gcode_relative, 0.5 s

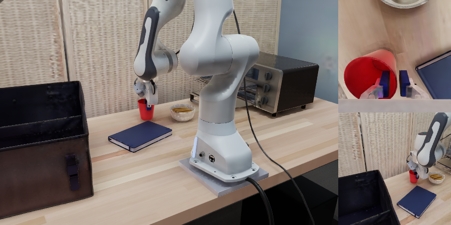R 445 10 72, 12 -2 -99, -96 26 -12, 14. Camera -722 610 549, 80 -48 -36, -52 -86 0

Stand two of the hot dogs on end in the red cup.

G91 G1 X-1.2 Y-0.3 Z10.2 A0.1 B-0.2 C0.0 S48.0
